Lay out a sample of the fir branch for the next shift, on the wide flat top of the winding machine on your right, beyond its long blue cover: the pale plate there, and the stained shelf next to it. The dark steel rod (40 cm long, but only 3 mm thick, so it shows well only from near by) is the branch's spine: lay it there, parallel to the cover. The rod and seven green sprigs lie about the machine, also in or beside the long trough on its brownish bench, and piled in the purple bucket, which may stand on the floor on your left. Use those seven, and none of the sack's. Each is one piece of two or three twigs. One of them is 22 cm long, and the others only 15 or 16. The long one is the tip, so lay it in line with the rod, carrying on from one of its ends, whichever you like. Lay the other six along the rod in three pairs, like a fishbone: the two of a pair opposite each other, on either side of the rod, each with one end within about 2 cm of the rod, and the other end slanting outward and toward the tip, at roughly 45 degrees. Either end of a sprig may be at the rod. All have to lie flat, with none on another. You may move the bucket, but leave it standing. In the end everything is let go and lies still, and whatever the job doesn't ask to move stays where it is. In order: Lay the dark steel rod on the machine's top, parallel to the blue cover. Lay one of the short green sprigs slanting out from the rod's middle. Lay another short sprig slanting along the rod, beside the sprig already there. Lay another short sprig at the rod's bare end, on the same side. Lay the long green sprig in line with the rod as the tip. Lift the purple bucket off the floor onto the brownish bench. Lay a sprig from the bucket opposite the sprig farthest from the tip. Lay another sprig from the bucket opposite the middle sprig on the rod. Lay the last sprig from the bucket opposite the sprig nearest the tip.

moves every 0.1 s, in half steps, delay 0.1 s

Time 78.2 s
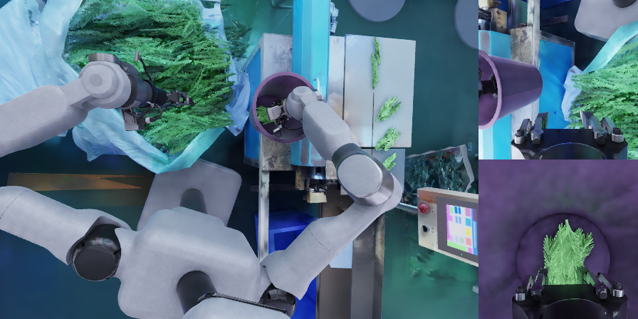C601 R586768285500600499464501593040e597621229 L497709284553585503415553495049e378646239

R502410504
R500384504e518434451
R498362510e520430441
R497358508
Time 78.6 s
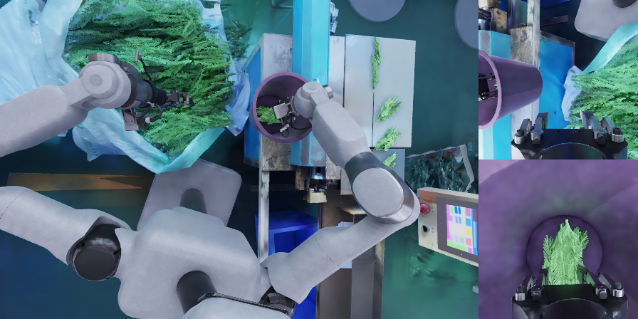C601 R586750284501600498465502594040e599611222 L497709284553585503415553495049e378646239

R502354504503504501490
R510356497503508501490
R538370482502516499490
R561382466502522499490
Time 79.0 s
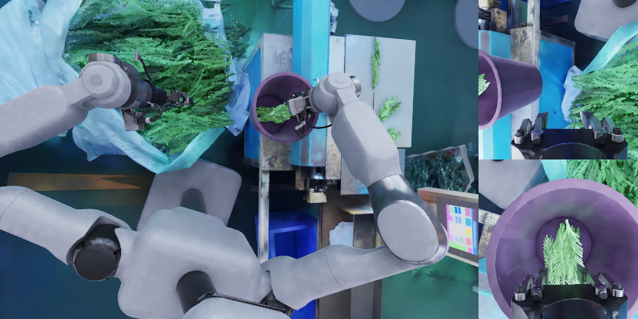C601 R588721283500600499469501595040e601597209 L497709284553585503415553495049e378646239

R585406447502530499490
R597426439502532499490
R608456429500534500490
R611476428502536499490
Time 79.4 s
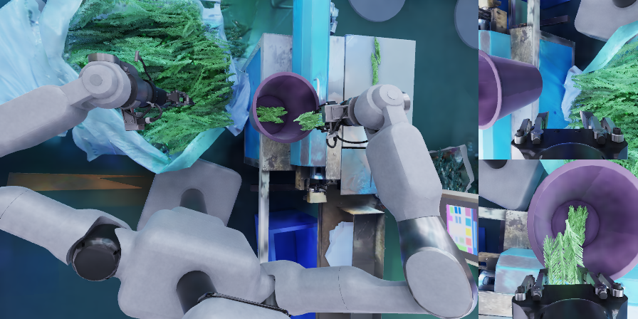C601 R606704272500600499490501599040e607591191 L497709284553585503415553495049e378646239

R614490424502540499490
R612494425500540500490
R614496424500540500490
R618494427502540499490
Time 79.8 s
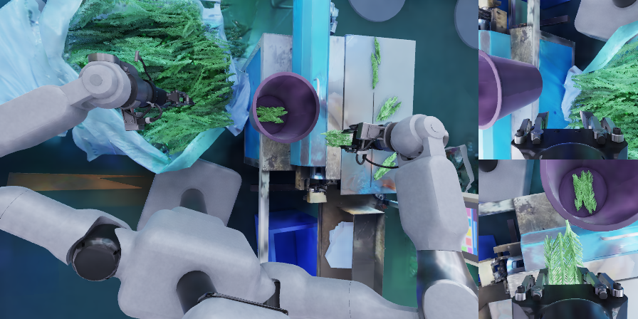C601 R628702256500600499518502598040e614592175 L497709284553585503415553495049e378646239

R619502428502540499490
R617510429502538499490
R606544435502536499490
R596574442501536497490
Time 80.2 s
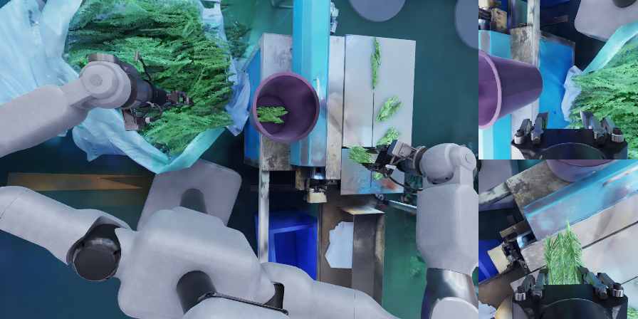C601 R651705241499600499544501590040e620597164 L497709284553585503415553495049e378646239

R581600447499532498490
R573610453500528500490
R555610462500520500490
R544606472500514500490
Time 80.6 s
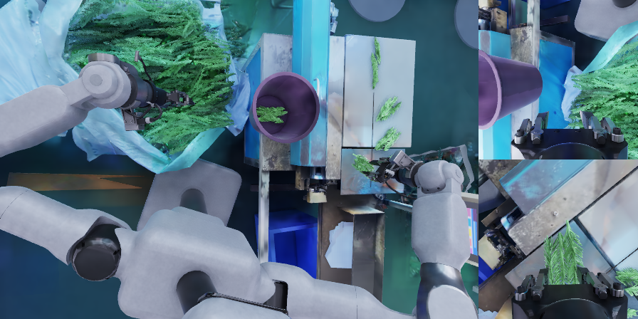C601 R666726231500600500562500578040e626607162 L497709284553585503415553495049e378646239

R522578487500508500490
R509556496
R509526505
R513512503
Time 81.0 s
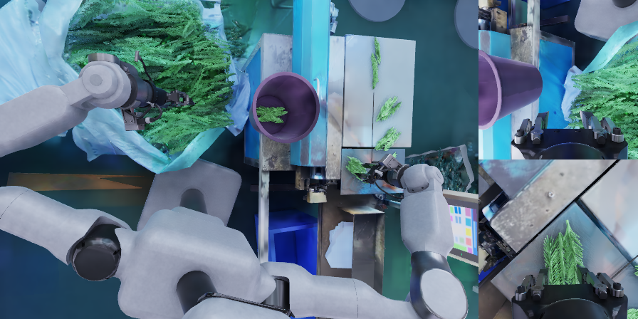C601 R670741228499600500566501575040e630615165 L497709284553585503415553495049e378646239

R516502505
R513500505
R511498504
R506496504
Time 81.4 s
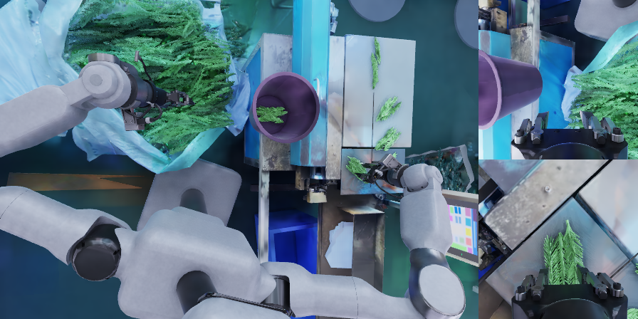C601 R672743228499600500566501575040e630616166 L497709284553585503415553495049e378646239

R504496503
R504496503
R504496503
R502496504
R502496504
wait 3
R500500500500500500515
R500500500500500500515
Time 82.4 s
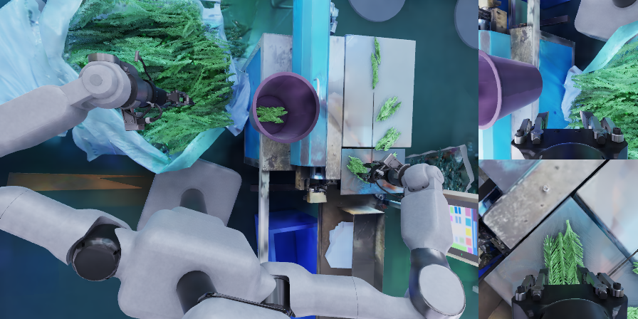C601 R673742228500600500566500575040e630616166 L497709284553585503415553495049e378646239

R500500500500500500513
hold
hold
hold
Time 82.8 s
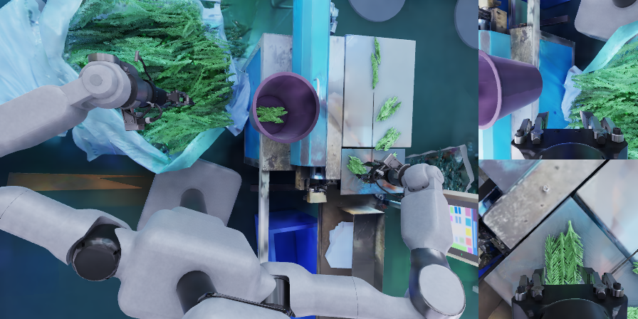C601 R673742228500600500566500575054e630616166 L497709284553585503415553495049e378646239

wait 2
R500476500
R500456500
R485442514499496498525
R467440523499496498525
R434442548499484498517
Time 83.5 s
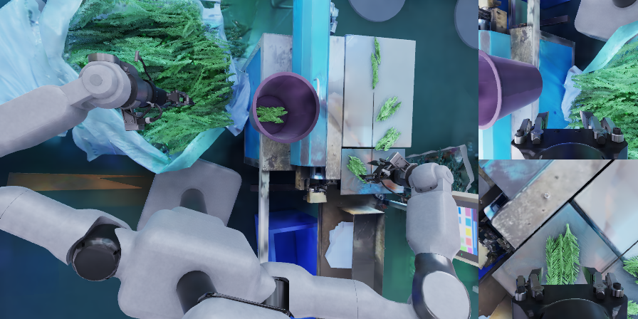C601 R671733230500600500566500576068e628612165 L497709284553585503415553495049e378646239

R412448561497472499500
R397458571497464499500
R398466570496460497500
R396472569496456497500
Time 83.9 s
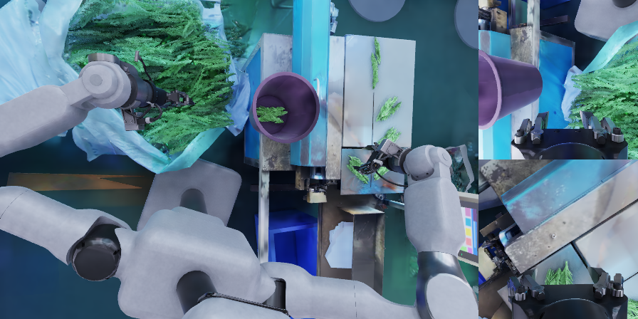C601 R654722243502600499549500587079e623603170 L497709284553585503415553495049e378646239

R396476569496454497500e476478547
R398476570498456496500e475482548
R397476571498458496500
R400476569498464496500
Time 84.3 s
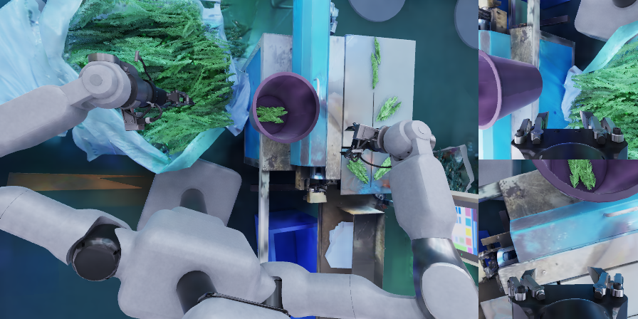C601 R634716258505600499520500598079e617597180 L497709284553585503415553495049e378646239

R405478565499468498500
R428484549497478499500
R448490534497488499500
R477496518
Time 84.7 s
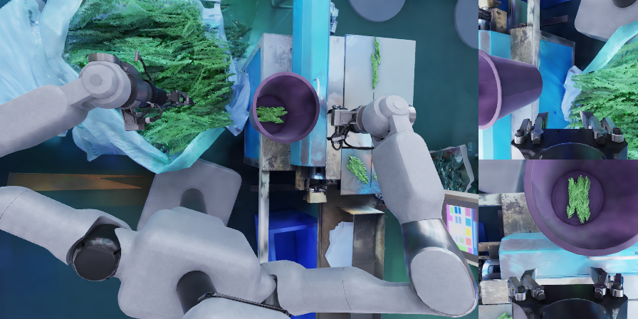C601 R616711270507600499500501600079e611594190 L497709284553585503415553495049e378646239

R494500505
R502502499
R501504497
R501504497
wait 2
R480502514
R459502529
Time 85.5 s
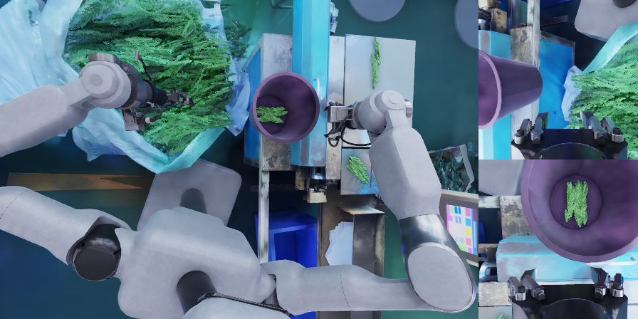C601 R614711272507600499499501600079e609594194 L497709284553585503415553495049e378646239

R434518548
R425534557
R433570546
R448596539
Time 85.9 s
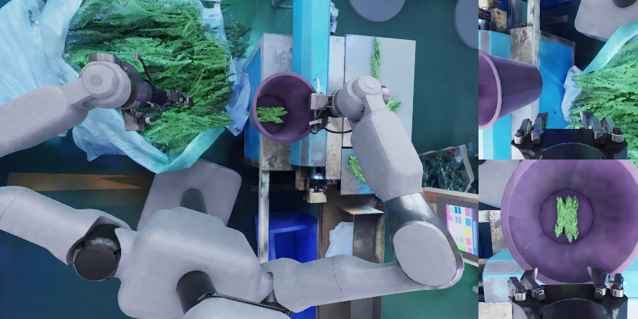C601 R601716281507600499499501600079e604596204 L497709284553585503415553495049e378646239

R469616519
R481618511
R495594503
R497568499
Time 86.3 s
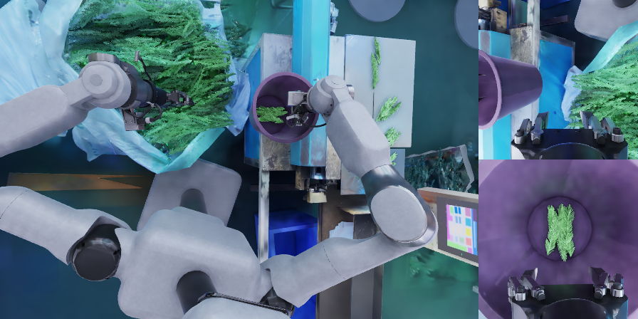C601 R595738286507600499499501600079e602606216 L497709284553585503415553495049e378646239

R502530504
R501508502
R502498504e506502495
Re506502495
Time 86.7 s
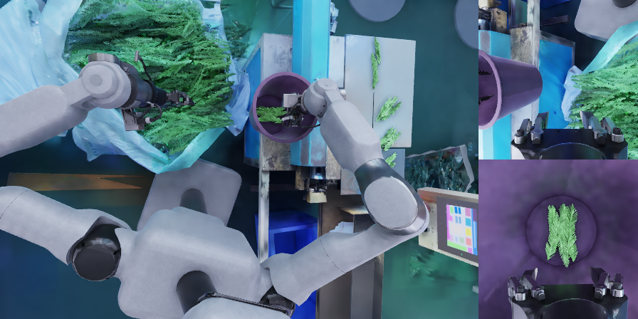C601 R595745286507600499499501600079e603610219 L497709284553585503415553495049e378646239

hold
hold
hold
R487522500501504502500
R474544502502508504500
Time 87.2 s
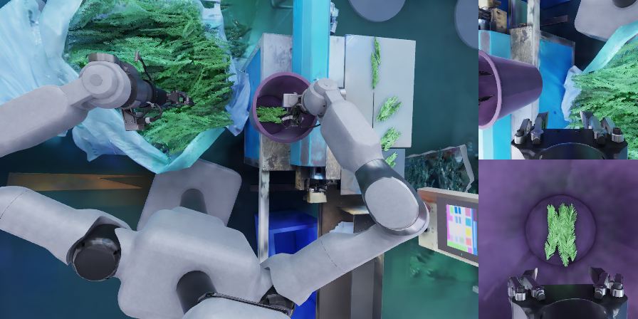C601 R595745286507600499500501600079e603612219 L497709284553585503415553495049e378646239

R460576500500518509500
R452596501501526511500
R464594500502520508500
R478582500500512504500
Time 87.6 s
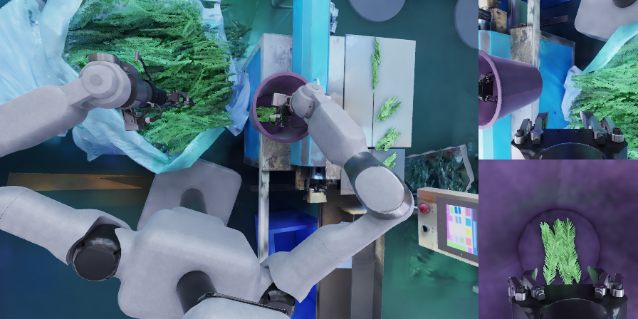C601 R587761286501600500513500599079e604621224 L497709284553585503415553495049e378646239

R492556502
R497540504
R503518505502500499460
R501506502500500500460
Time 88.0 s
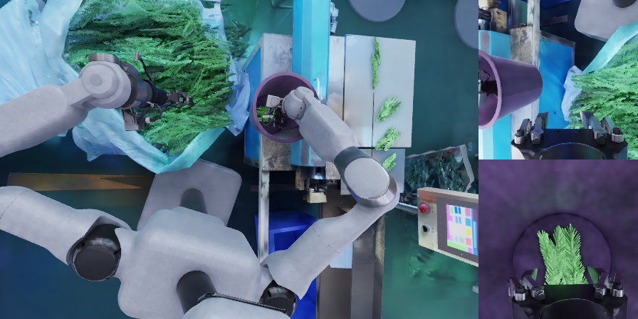C601 R585772286500600499517501599073e604630227 L497709284553585503415553495049e378646239

R501498502500500500460
R499498503500500500460
R499500503500498500460
R499500503500498500460
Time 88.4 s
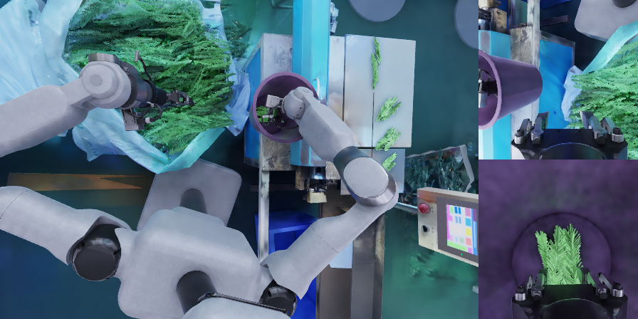C601 R585772286500600499517501599042e604630228 L497709284553585503415553495049e378646239

R501500502500500500460
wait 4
R500476500
R500454500
R501416502
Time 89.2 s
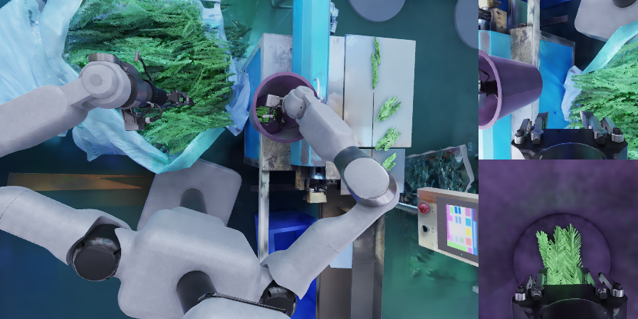C601 R585769286500600499517501599042e604628227 L497709284553585503415553495049e378646239

R499392498
R499372503
R496364502
R498362501502496499490
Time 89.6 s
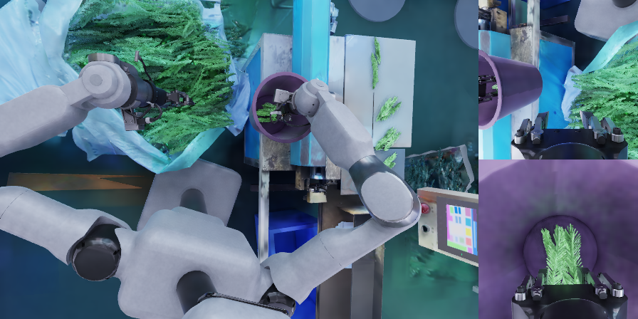C601 R585747286500600499517501599042e604614220 L497709284553585503415553495049e378646239

R501362502503494496490
R513374496500474487490
R526382494500456478490
R544402485503448474490
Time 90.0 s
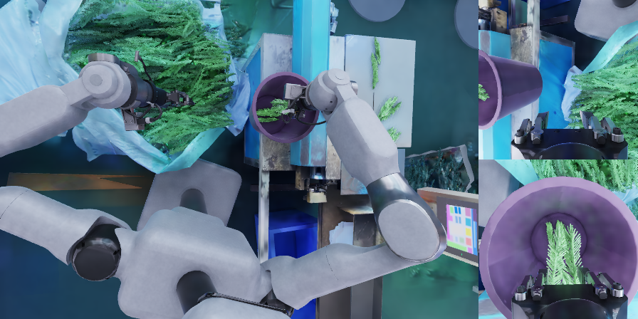C601 R587720286506600499503501600042e601599210 L497709284553585503415553495049e378646239

R559416480505446473490
R570442470506444475490
R574458468506442477490
R576476465506442481490
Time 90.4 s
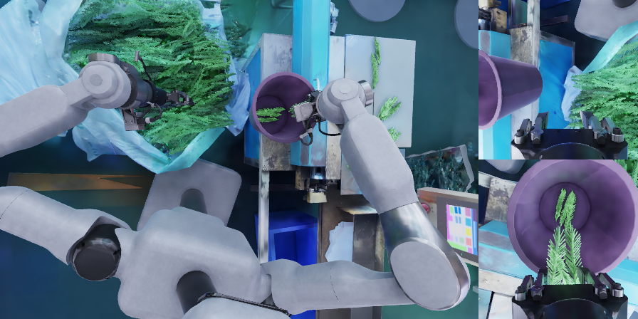C601 R601704283524596510462499593042e600588197 L497709284553585503415553495049e378646239

R575486466508440485490e555504399
R577498462508440489490e569522391
R574504464508438494490
R575504466505438497490
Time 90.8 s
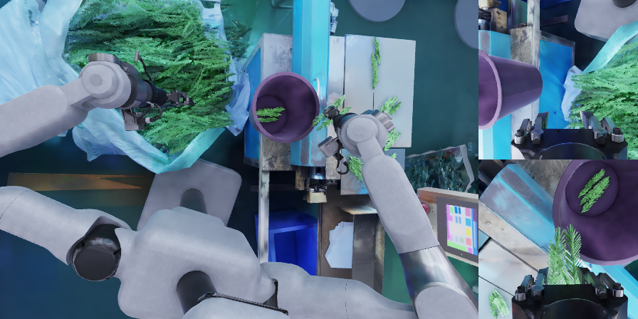C601 R618701277526592529425501566042e611590177 L497709284553585503415553495049e378646239

R575502466502438499490
R578504468497440504490
R580504472494442505490e511516468
R585508474490442503490e481472520
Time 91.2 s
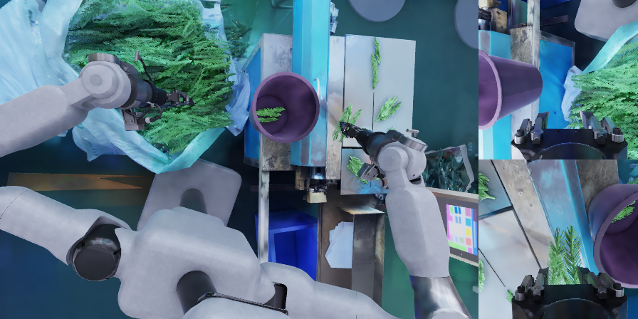C601 R633703271510592538403500524042e623602159 L497709284553585503415553495049e378646239

R596512464483434497490e479468553
R608530456474430497490e481478585
R612542447469426495490e483492615
R610560446464426491490e489512628
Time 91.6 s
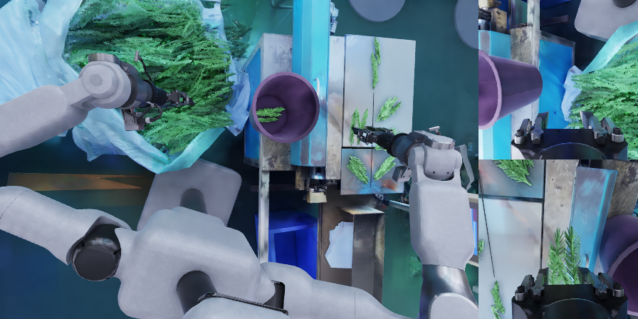C601 R646706269496595532401501484042e620599168 L497709284553585503415553495049e378646239

R605570451464432486490e496534624
R583582470472446485490
R566592481479450484490
R546598484485464487490
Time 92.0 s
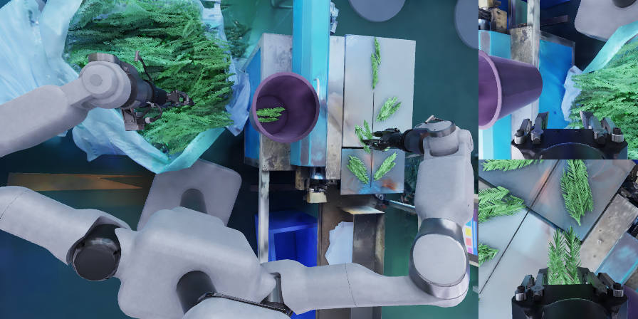C601 R664721261495600508420501440042e619605190 L497709284553585503415553495049e378646239

R534596488488476490490
R516576492493488495490
R504556498
R505528502
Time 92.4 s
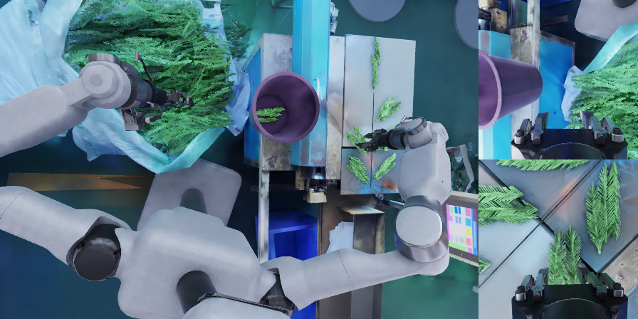C601 R670738258501600500430501428042e621615199 L497709284553585503415553495049e378646239

R509514500
R510504502
R509502500
R504500500
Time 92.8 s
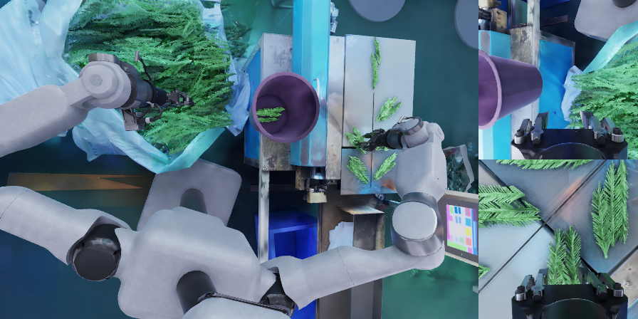C601 R672741259501600500430501428042e621618201 L497709284553585503415553495049e378646239

hold
hold
hold
R500500500501500502515
R500500500501500502515
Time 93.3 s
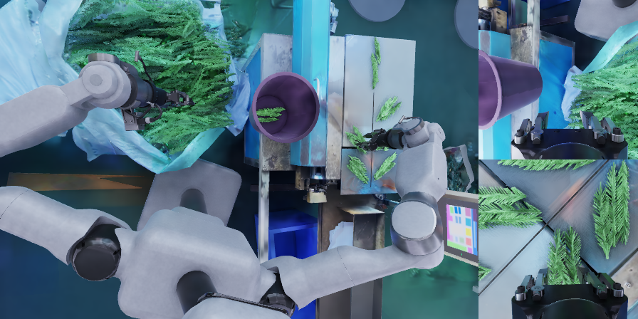C601 R672741259501600500430501428042e621618201 L497709284553585503415553495049e378646239

R500500500500500500513
hold
hold
hold
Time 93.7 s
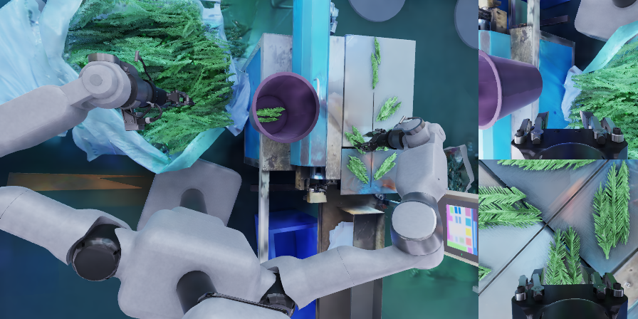C601 R672741259500600500430501428056e621618201 L497709284553585503415553495049e378646239

hold
hold
R500500500500500500460
R500500500500500500460
R500500500500500500460
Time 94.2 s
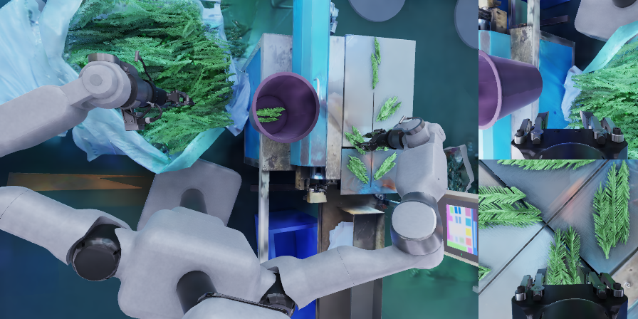C601 R672741259500600500430501428044e621618201 L497709284553585503415553495049e378646239

R500500500500500500460
R500500500500500500460
R500500500500500500460
R503498501
R505496502
R511498504
